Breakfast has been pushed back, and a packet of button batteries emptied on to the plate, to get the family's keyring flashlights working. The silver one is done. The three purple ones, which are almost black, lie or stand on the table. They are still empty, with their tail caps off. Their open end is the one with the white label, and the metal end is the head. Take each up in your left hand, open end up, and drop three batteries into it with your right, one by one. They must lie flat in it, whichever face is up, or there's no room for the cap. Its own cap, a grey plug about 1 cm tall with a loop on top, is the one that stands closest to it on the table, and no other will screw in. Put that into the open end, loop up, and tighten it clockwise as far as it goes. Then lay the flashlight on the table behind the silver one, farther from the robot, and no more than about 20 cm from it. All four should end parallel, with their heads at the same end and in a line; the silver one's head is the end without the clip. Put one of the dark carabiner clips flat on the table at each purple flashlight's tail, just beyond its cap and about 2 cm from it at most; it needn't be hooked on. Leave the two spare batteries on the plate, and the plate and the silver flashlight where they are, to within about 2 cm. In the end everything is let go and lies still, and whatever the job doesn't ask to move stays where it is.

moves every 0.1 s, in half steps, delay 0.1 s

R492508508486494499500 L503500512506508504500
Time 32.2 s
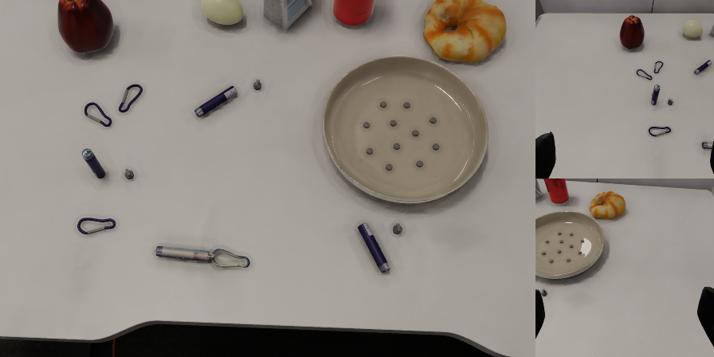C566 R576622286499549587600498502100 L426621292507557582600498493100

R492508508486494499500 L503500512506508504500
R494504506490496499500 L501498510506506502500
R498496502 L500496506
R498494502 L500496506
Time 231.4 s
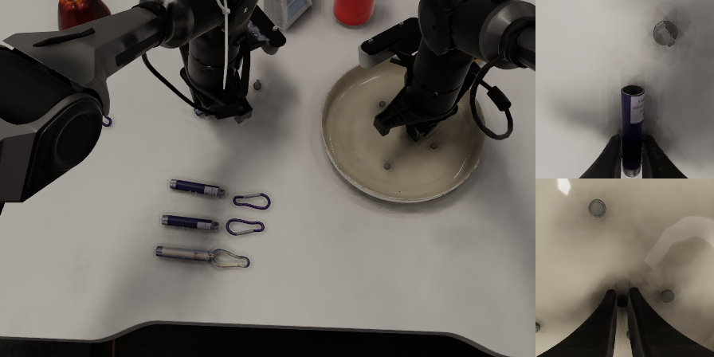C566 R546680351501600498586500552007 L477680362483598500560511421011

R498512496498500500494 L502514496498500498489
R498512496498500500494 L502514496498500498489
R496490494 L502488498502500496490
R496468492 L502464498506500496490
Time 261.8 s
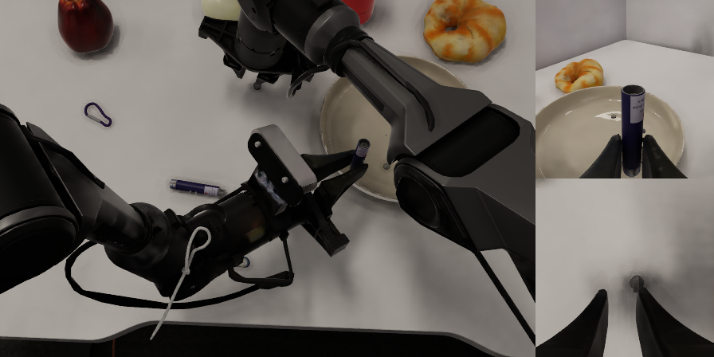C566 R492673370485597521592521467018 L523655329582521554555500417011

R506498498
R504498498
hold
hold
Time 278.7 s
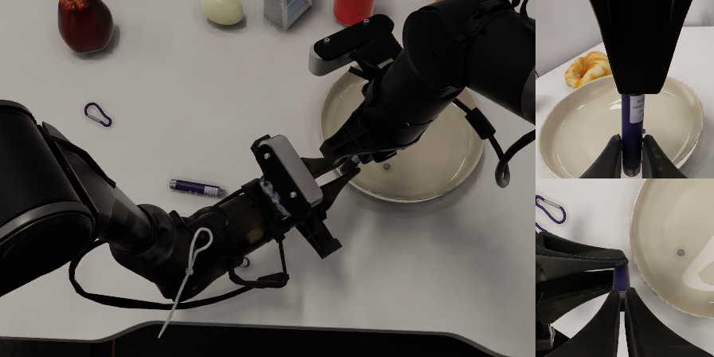C566 R524649328481598508588513545003 L522660330579525556553518417011

R502500500473634514498
R502500500473634514498
R502500500473634514498
R500500500500500500498
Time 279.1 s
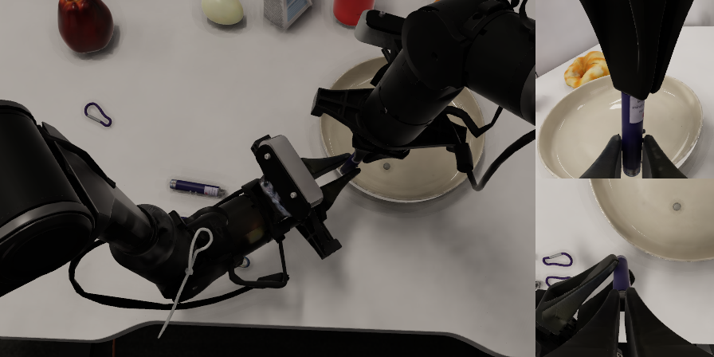C566 R523649328481598508594520474003 L522660330579525556553518417011

R500500500500500500497
R500500500502486498496
hold
hold
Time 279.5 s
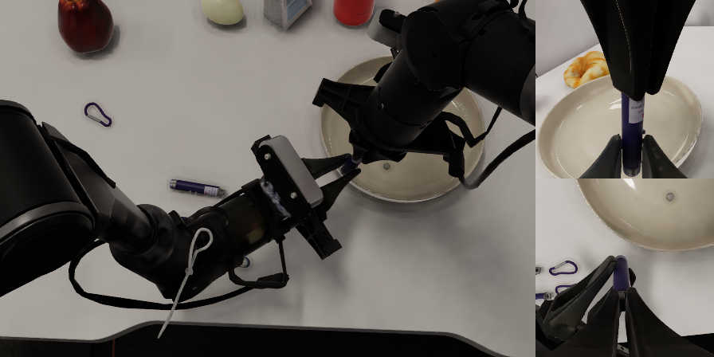C566 R523649328481598508592520466004 L522660330579525556553518417011

R502496502504486500509
R502492502506470498500
R502492500506472498519
R502492500504482498519
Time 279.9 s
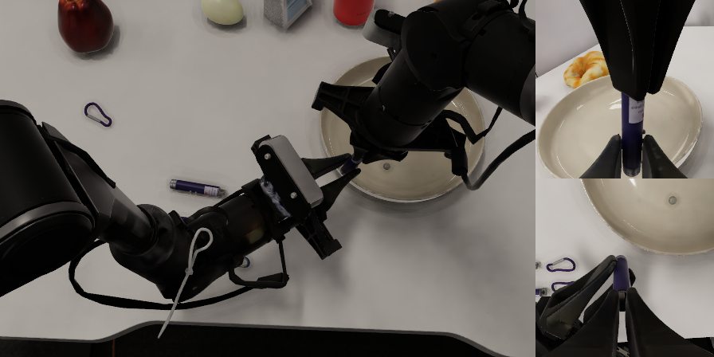C566 R523648328481598508595520476011 L522660330579525556553518417011

R500494502502494500511
R500492502 L500506500
R500492502 L500512498
R500490502 L498514498496502506490
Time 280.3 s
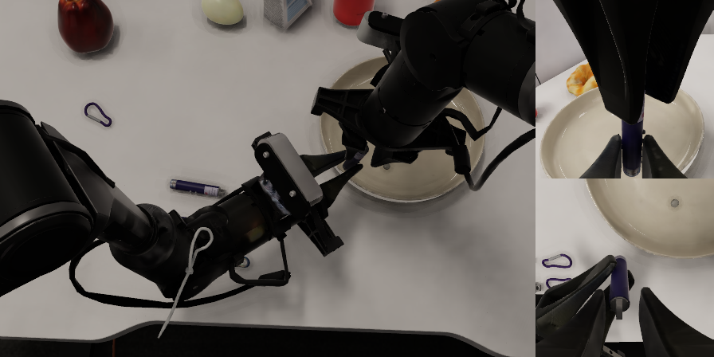C566 R523649328482598507596520478022 L522657330580522557553519418011

R504470502 L498514498496502506490
R508452500 L498516498496502506490
R510444499 L498514498496500506490
R510448499 L498514496496500506490
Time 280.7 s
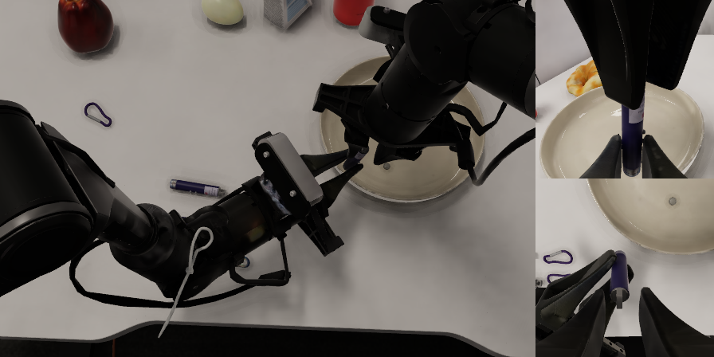C566 R524644327482598507596520478022 L522657330580522556553519417011

R506466500 L498514498496500506490
R504480502 L498514498496500506490
R502488504 L498514498496500506490
R502490504 L498514498496500506490
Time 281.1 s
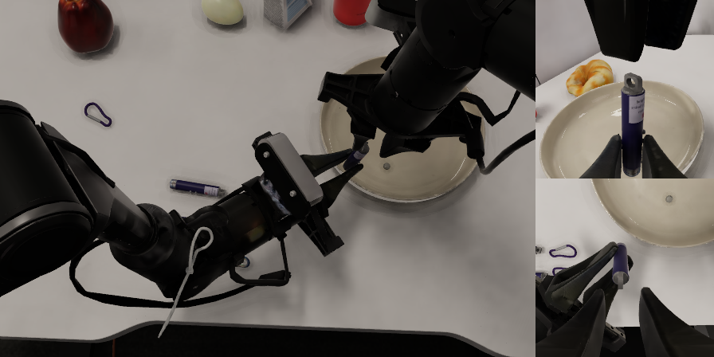C566 R525641327481598507596520478022 L522657330580522556553519417011

R502490504 L498514498
R502490504 L498510498
R502490504 L500506498
R502494504
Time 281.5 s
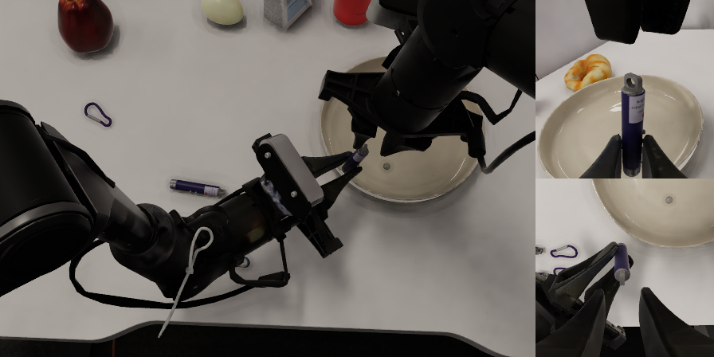C566 R525640327481598508596520479022 L522659330579524556553518417011

hold
hold
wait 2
R527498488506494498505 L484502505499502514490
R555494477510488495505 L470504510496502530490
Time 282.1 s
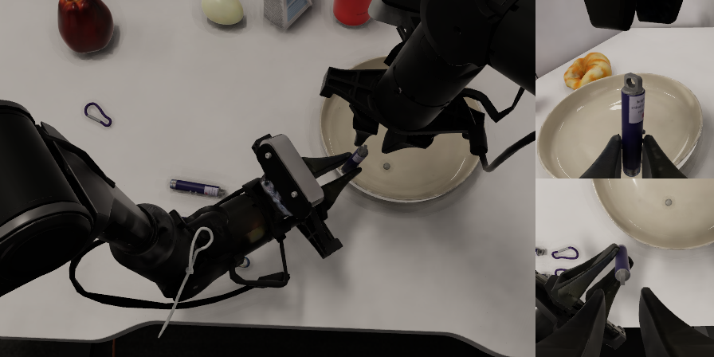C566 R525640327481598508596520479023 L522659330579525556553519417011

R549498477508488496500 L472506508496502528490
R555502477510488495509 L468512506496502528490
R563502477514486495509 L468514504496504528490
R576500470518484495505 L464512504494504532490
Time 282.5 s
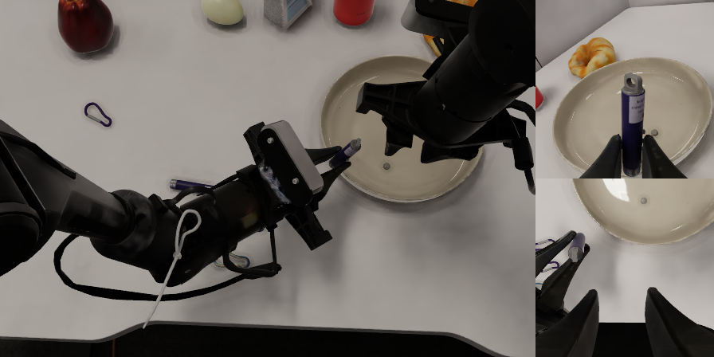C566 R536638323483598512597519486034 L518659332575538555549525416011

R557502479514488495500 L472512504495504526490
R557502479516490495509 L472510504495504526490
R563502477518490493509 L470508506495504526490
R577500472522488493505 L468504510496506528490
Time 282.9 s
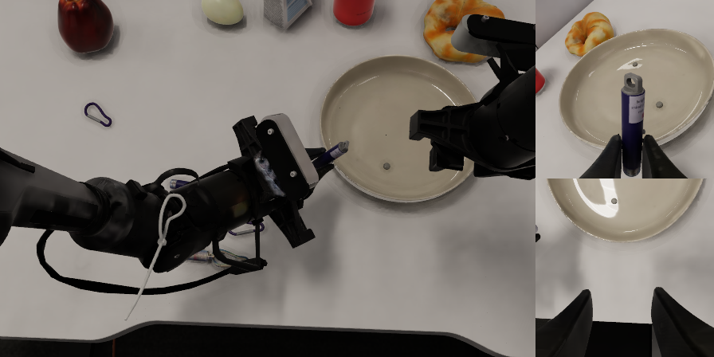C566 R547637318485597520598517493042 L513660332569551552543529414011

R557502481516490493500 L476502509497504522490
R559502481518492493509 L476504509497506524490
R565500478522496491509 L475504511497506526490
R577498472525496489505 L469504514496506530490
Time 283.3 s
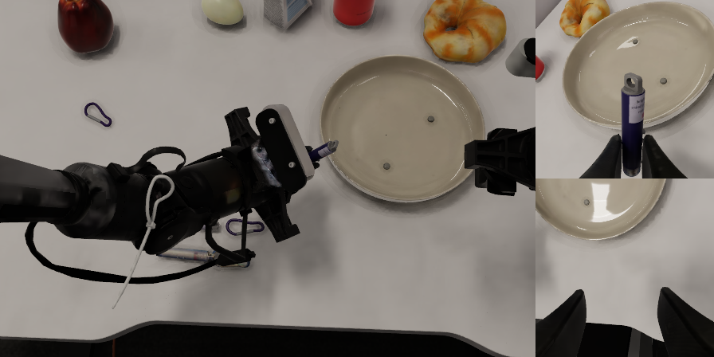C566 R558635314487595529599514499050 L509661333563561548536532412011

R555502481520496491500 L474502509497504522490
R557502481519498489506 L470504510495506526490
R565500478521500487506 L465504512494508532490
R557500481519500487500 L469504514494506530490
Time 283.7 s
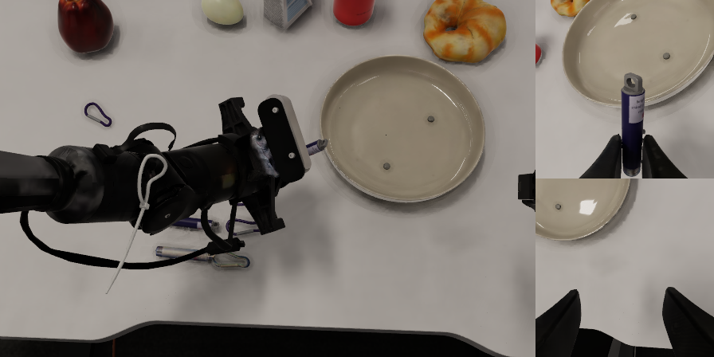C566 R569634310493592540600508500056 L505661334555571544528534410011

R549500483517500487500 L463504514492506532490
R545502486517502487500 L457506514488508537490
R532504492512502491500 L451504515484510543490
R516504499508500494500 L449504513480512543490
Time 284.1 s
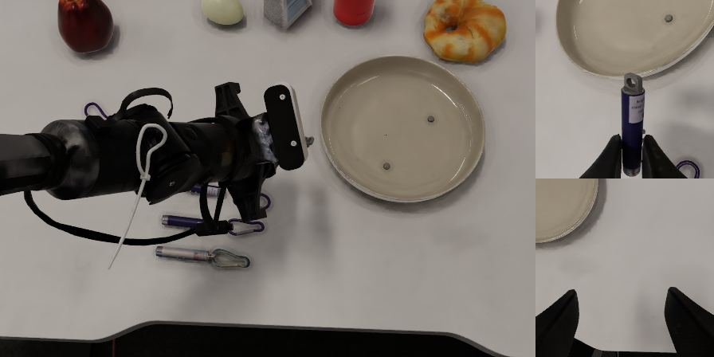C566 R576634307499588547600502499056 L499661336541583538516534408011

R504504504 L449506511476510543490
R502506504 L447508511476512545490
R500506502 L446514509475514547490
R498506502 L444518507475514547490
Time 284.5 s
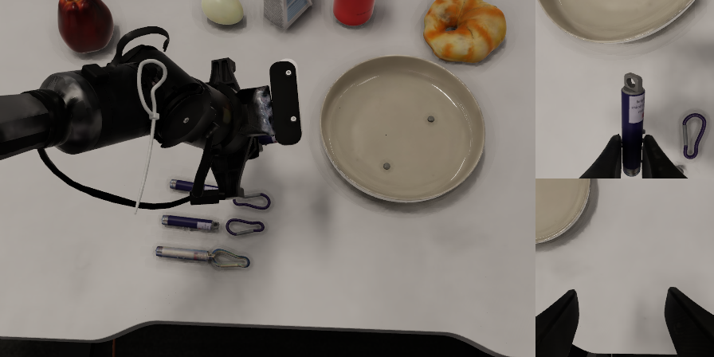C566 R577634307500587548600500499056 L493660339524594526504526403011

R498506502 L442522509473512548490
R498504502 L440522509470512546490
L437530511468512546490
L432538510468512544490
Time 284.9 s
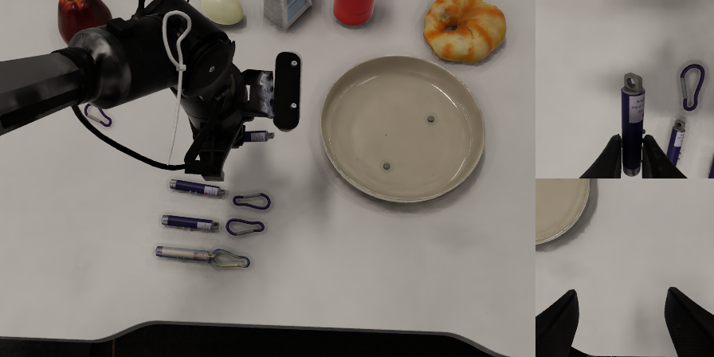C566 R577634307500587549600500499056 L486662341504599511493511401011

L448532507478508531490
L456536502485504521490
L466538504491502513490
L468540506494502508490
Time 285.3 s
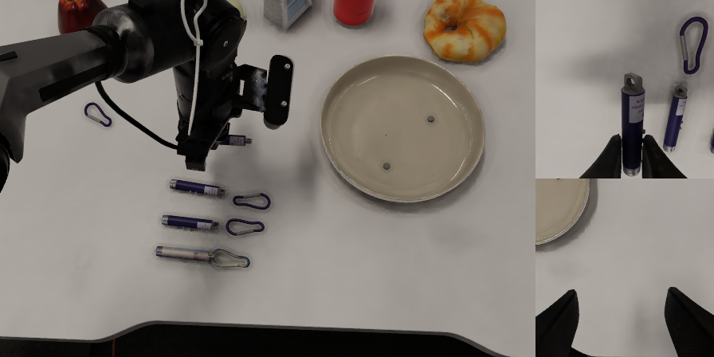C566 R577634307501587549600500499056 L480666342492600502489501401011

L470540506494500508490
L474536503496500506490
L480532503496502506490
L480530503
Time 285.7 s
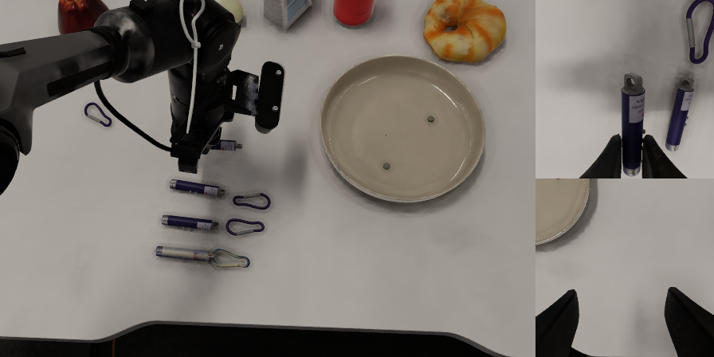C566 R577634307501587549600500499056 L477670342490599500489499401011

L480530503
L480530501
L480530501
L482526501
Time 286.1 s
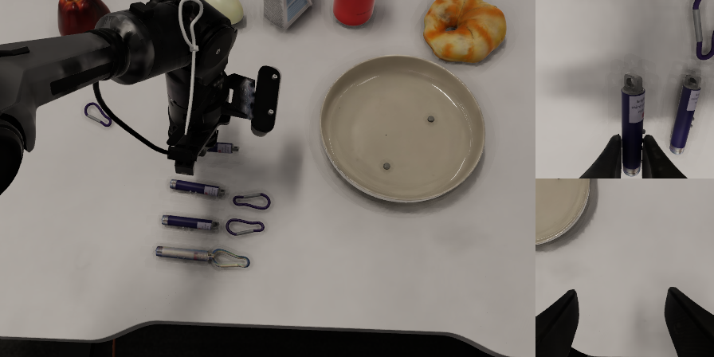C566 R577634307500587549600500499056 L476672343489599500488498401011

L486522501
L488518499
L488516499
L488514499
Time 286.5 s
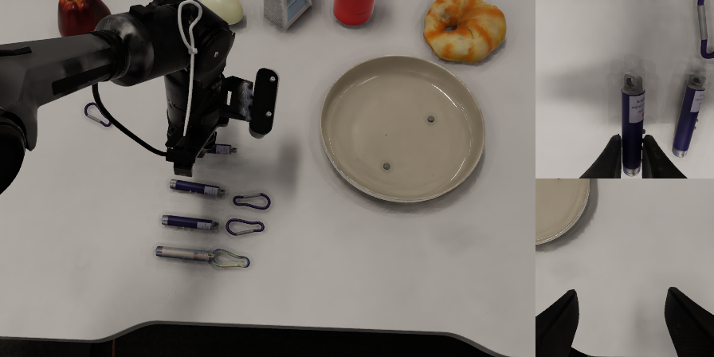C566 R577634307500587549600500499056 L476673343489599500488499401011

L488514499
L490512499
L492508498
L496504500
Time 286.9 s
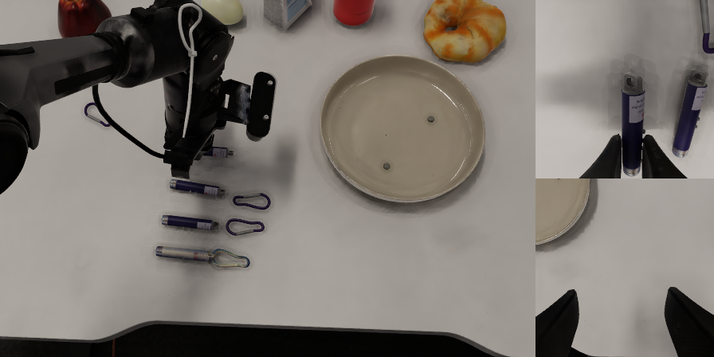C566 R577634307500587549600500499056 L474675343488599499488497401011

hold
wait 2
L500516500
L498534500
L498538500
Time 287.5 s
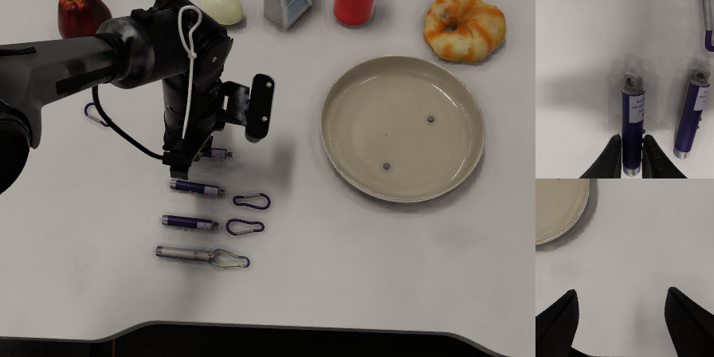C566 R577634307500587549600500499056 L474676343488599499488497401011

L498536500
L500520500
L500508500
L500508500500498498514
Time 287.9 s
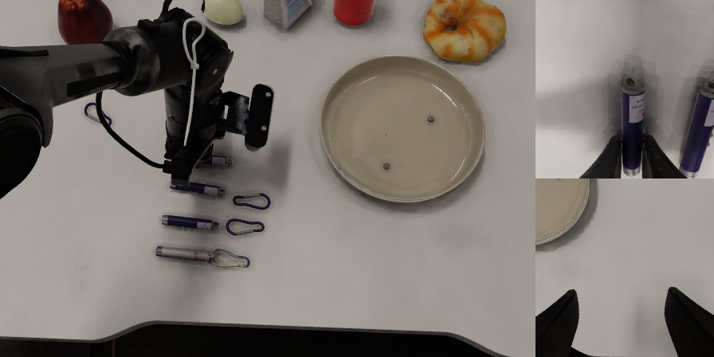C566 R577634307500587549600500499056 L474680343487599499487497401011

L500508500500498498514
L500508500500498498511
L500504498
L500504498
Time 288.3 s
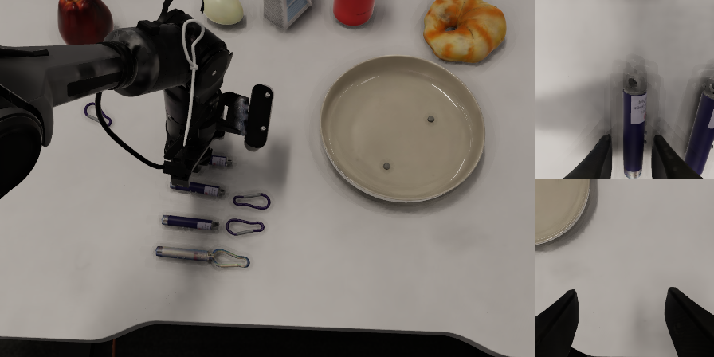C566 R577634307500587549600500499056 L474680343488599499487498401024

L500504498
L498484500
L494466502
L473450514500510500500
L455436524502524500500
L442446531502536500500
L436462534502542502500
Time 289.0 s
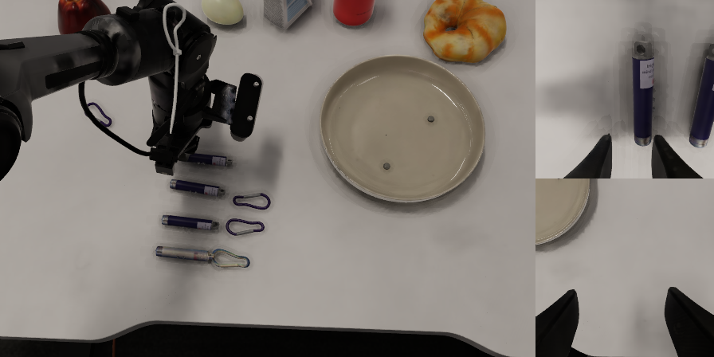C566 R577634307500587549600500499056 L469676346489599501481499402024

L432478532500544504506
L434486534502546504506
L434486536502548504506
L436486538504548504500
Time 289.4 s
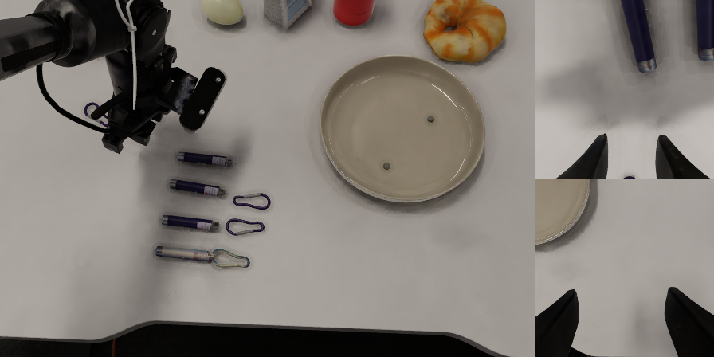C566 R577634307500587549600500499056 L457674351488599502456497410030

L438484539506546504500
L444486535506542504500
L457484528506534504500
L465488524504526504500
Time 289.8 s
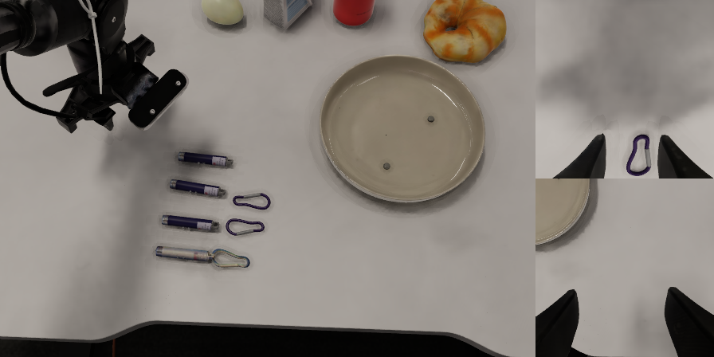C566 R577634307500587549600500499056 L447674357488599506437497423032

L471488520504520504500
L473490518504516502500
L479490517504514502500
L483492515502512502500
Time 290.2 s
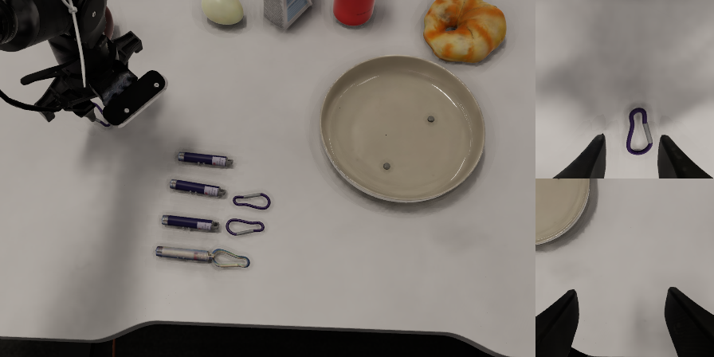C566 R577634307500587549600500499056 L443674360488599509430498429032

L488492509502510502500
L488494509502506502500
L489498511
L487502511
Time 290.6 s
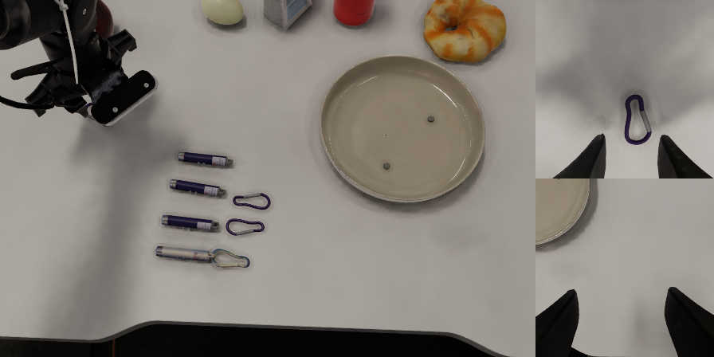C566 R577634307500587549600500499056 L441674361488599510428498431032

L488502509
L494498506
L498494506
L500492504
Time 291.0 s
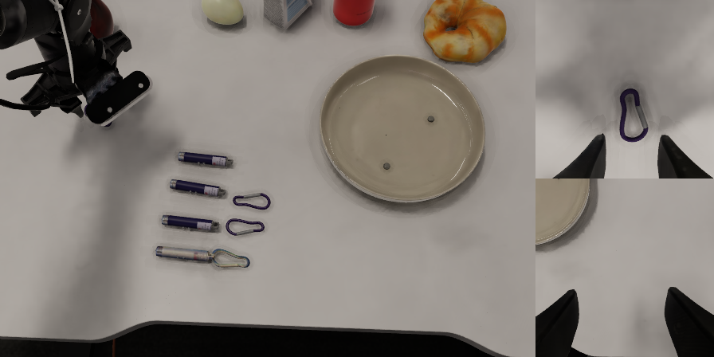C566 R577634307500587549600500499056 L440675361487599510428498431032

L500494504
L500492504
L500494504
L500494504
L500494504
L500496502
hold
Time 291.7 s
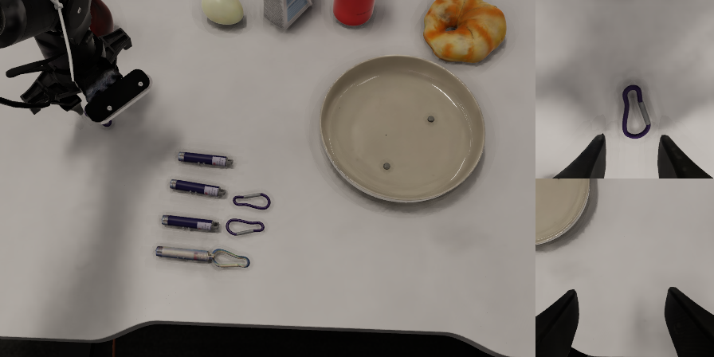C566 R577634307500587549600500499056 L440675362487599510427498431032

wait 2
L511506489491492490500
L521514479485482483500
L526518471479476479500
L528524462475474477500
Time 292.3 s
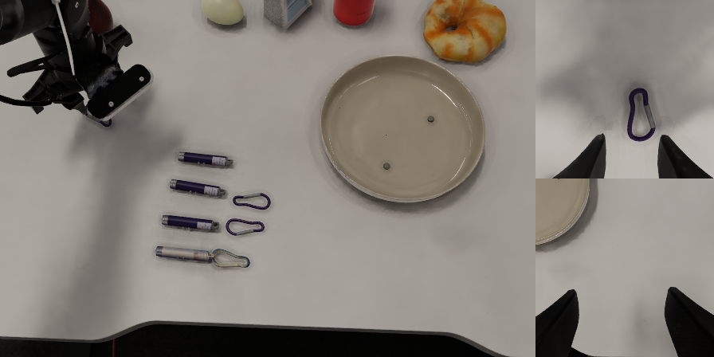C566 R577634307500587549600500499056 L442675361493600507432500427032

L518518471481482485500
L511512479487490491500
L505520486494496496500
L501534486494498498500
